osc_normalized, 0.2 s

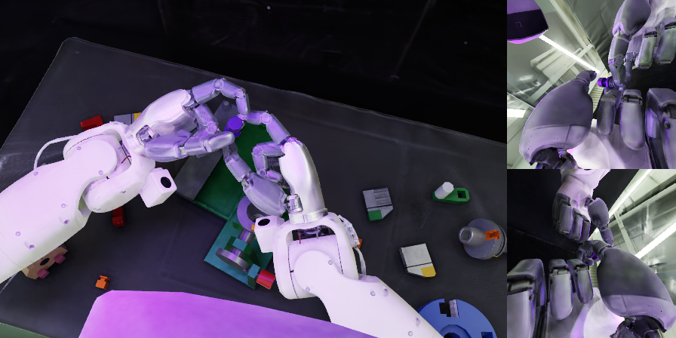R 441 98 289, 21 96 21, -97 22 -4, 8, tips -40 -85 194, -37 -99 194, -21 -75 99, -2 -79 92, 15 -87 82. L 436 87 327, -19 -93 31, 98 -21 -5, 31, tips -47 77 198, -45 117 198, -20 75 102, 0 77 96, 19 83 84. Camera 187 3 796, 38 9 -92, 24 -97 0

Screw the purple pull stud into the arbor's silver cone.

[0.012, -0.007, 0.025, -0.081, -0.016, 0.000, 1.00, 0.000, 0.000, 0.000, 0.000, 0.000, 0.000, 0.000, 0.000, 0.000, 0.000, 0.000, 0.000, 0.000, 0.000, 0.000, 0.011, 0.068, -0.023, 0.000, 0.000, 0.000, 0.30, 0.000, 0.000, 0.000, 0.000, 0.000, 0.000, 0.000, 0.000, 0.000, 0.000, 0.000, 0.000, 0.000, 0.000, 0.000]
